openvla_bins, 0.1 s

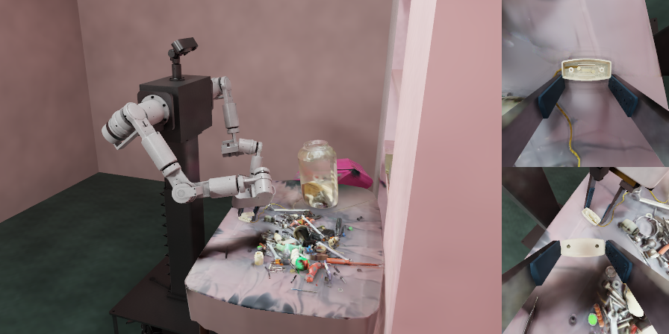R -14 191 1852, -17 53 83, 97 -8 25, 60. L -16 225 2018, -17 98 8, -84 -18 51, 61. Camera 919, 0 -94 -34

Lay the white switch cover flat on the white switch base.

127 133 136 126 135 130 150 128 128 128 128 128 128 159
